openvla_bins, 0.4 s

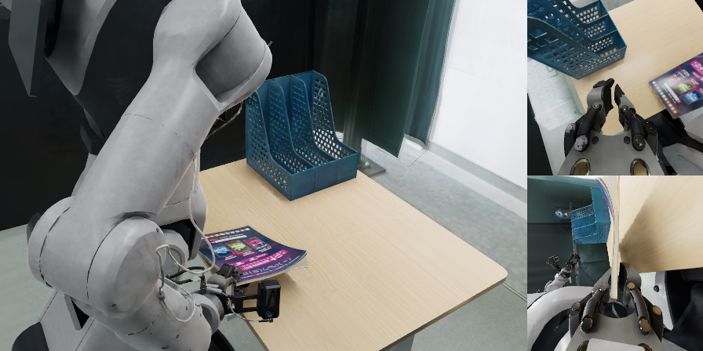R -50 206 963, 37 -22 90, -5 97 26, 7. L -115 -144 1233, 76 51 40, 9 52 -85, 0. Camera 762, 0 -85 -52

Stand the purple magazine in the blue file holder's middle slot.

143 105 133 132 129 128 0 128 128 128 128 128 128 0
